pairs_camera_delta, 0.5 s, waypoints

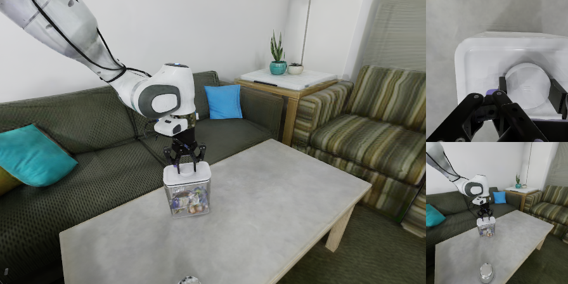R -91 94 736, 1 87 49, 98 -10 15, 51. Camera 616, -2 -88 -48

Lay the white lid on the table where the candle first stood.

position x=+38 y=-24 z=-65 rotation rx=-0.2 ry=-0.1 rz=-0.2 grip=-17
